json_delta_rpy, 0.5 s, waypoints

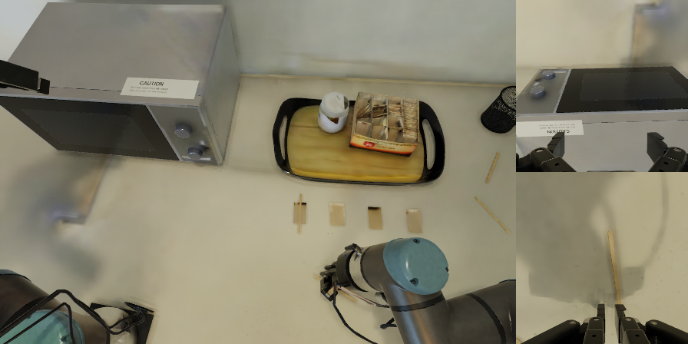R 229 -79 37, 7 29 -95, -85 52 10, 14. L 375 466 430, 49 1 -87, 0 100 1, 88. Camera 96 4 778, 44 14 -89, 17 -98 -8

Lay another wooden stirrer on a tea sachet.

{"right": {"position": {"x": -26.4, "y": -13.8, "z": 0.2}, "rotation": {"roll": 1.7, "pitch": -7.4, "yaw": 8.2}}}
